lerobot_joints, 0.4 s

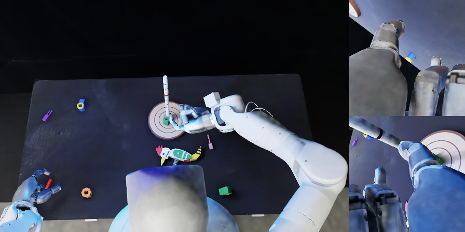R joints 87 -41 -13 83 130 -50 -25, 489 -9 188, 65 72 -25, 74 -67 1, 34, tips -49 -72 202, -46 -116 202, -26 -75 100, -5 -78 94, 13 -85 83. L joints 67 -112 -25 117 -60 -29 -1, 258 442 88, 36 -45 -82, 59 79 -17, 60, tips -50 63 199, -51 134 200, -25 76 99, -4 79 94, 15 84 84. Camera 67 -8 1231, 36 0 -93, -1 -100 -1
{"right_j1.pos": 87.2, "right_j2.pos": -41.2, "right_j3.pos": -13.0, "right_j4.pos": 83.3, "right_j5.pos": 129.5, "right_j6.pos": -49.6, "right_j7.pos": -24.9, "right_grip.pos": 36, "right_thumb_x.pos": -48.7, "right_thumb_y.pos": -72.2, "right_thumb_z.pos": 201.7, "right_index_x.pos": -46.1, "right_index_y.pos": -116.0, "right_index_z.pos": 201.5, "right_middle_x.pos": -25.7, "right_middle_y.pos": -75.5, "right_middle_z.pos": 100.0, "right_ring_x.pos": -4.7, "right_ring_y.pos": -78.0, "right_ring_z.pos": 93.8, "right_little_x.pos": 13.4, "right_little_y.pos": -84.8, "right_little_z.pos": 83.4, "left_j1.pos": 67.4, "left_j2.pos": -112.5, "left_j3.pos": -24.8, "left_j4.pos": 116.7, "left_j5.pos": -60.0, "left_j6.pos": -29.2, "left_j7.pos": -1.3, "left_grip.pos": 62, "left_thumb_x.pos": -50.0, "left_thumb_y.pos": 63.0, "left_thumb_z.pos": 198.9, "left_index_x.pos": -50.8, "left_index_y.pos": 134.0, "left_index_z.pos": 199.9, "left_middle_x.pos": -24.5, "left_middle_y.pos": 76.5, "left_middle_z.pos": 99.5, "left_ring_x.pos": -4.3, "left_ring_y.pos": 78.6, "left_ring_z.pos": 94.1, "left_little_x.pos": 14.8, "left_little_y.pos": 84.2, "left_little_z.pos": 84.0}

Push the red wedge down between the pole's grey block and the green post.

{"right_j1.pos": 87.0, "right_j2.pos": -41.7, "right_j3.pos": -13.1, "right_j4.pos": 83.9, "right_j5.pos": 129.3, "right_j6.pos": -49.4, "right_j7.pos": -24.9, "right_grip.pos": 38, "right_thumb_x.pos": -48.6, "right_thumb_y.pos": -72.3, "right_thumb_z.pos": 201.6, "right_index_x.pos": -46.0, "right_index_y.pos": -115.7, "right_index_z.pos": 201.4, "right_middle_x.pos": -25.7, "right_middle_y.pos": -75.4, "right_middle_z.pos": 100.1, "right_ring_x.pos": -4.7, "right_ring_y.pos": -78.0, "right_ring_z.pos": 93.8, "right_little_x.pos": 13.4, "right_little_y.pos": -84.9, "right_little_z.pos": 83.4, "left_j1.pos": 65.5, "left_j2.pos": -113.3, "left_j3.pos": -25.8, "left_j4.pos": 117.1, "left_j5.pos": -60.2, "left_j6.pos": -34.3, "left_j7.pos": -2.7, "left_grip.pos": 62, "left_thumb_x.pos": -50.0, "left_thumb_y.pos": 63.0, "left_thumb_z.pos": 198.9, "left_index_x.pos": -50.9, "left_index_y.pos": 134.1, "left_index_z.pos": 199.9, "left_middle_x.pos": -24.6, "left_middle_y.pos": 76.5, "left_middle_z.pos": 99.4, "left_ring_x.pos": -4.3, "left_ring_y.pos": 78.6, "left_ring_z.pos": 94.1, "left_little_x.pos": 14.8, "left_little_y.pos": 84.2, "left_little_z.pos": 84.0}
